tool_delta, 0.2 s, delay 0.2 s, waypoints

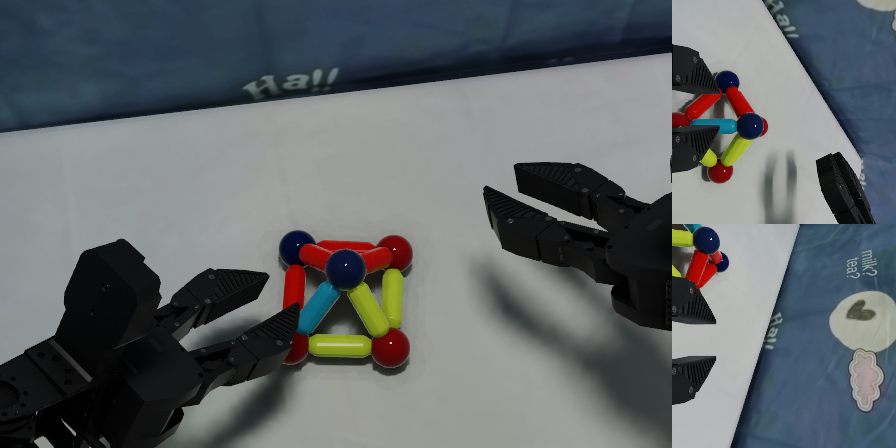R 141 654 320, -59 53 61, 77 12 63, 31. L -54 684 237, 56 61 56, 71 -1 -70, 31. Camera 761, 0 91 41, 100 0 0

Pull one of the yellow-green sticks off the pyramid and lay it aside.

R473421515511501500499 L499500501501500500499
